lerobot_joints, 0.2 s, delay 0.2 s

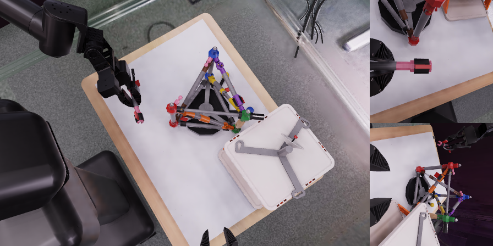R joints -66 -116 96 -124 -58 -17 46, 297 -304 272, 37 81 -45, 91 -41 1, 40. L joints -60 84 -75 -146 20 34 -46, 296 153 178, 8 -49 -87, -95 22 -22, 14. Camera 270 -193 1102, 13 21 -97, 85 -53 0
{"right_j1.pos": -65.5, "right_j2.pos": -115.5, "right_j3.pos": 96.1, "right_j4.pos": -124.4, "right_j5.pos": -58.0, "right_j6.pos": -16.7, "right_j7.pos": 45.7, "right_grip.pos": 42, "left_j1.pos": -60.3, "left_j2.pos": 84.0, "left_j3.pos": -74.8, "left_j4.pos": -146.1, "left_j5.pos": 19.9, "left_j6.pos": 33.7, "left_j7.pos": -46.2, "left_grip.pos": 15}

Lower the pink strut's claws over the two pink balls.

{"right_j1.pos": -65.5, "right_j2.pos": -115.5, "right_j3.pos": 96.1, "right_j4.pos": -124.4, "right_j5.pos": -58.0, "right_j6.pos": -16.7, "right_j7.pos": 45.7, "right_grip.pos": 43, "left_j1.pos": -64.7, "left_j2.pos": 81.5, "left_j3.pos": -69.8, "left_j4.pos": -129.1, "left_j5.pos": 17.1, "left_j6.pos": 6.4, "left_j7.pos": -56.8, "left_grip.pos": 0}
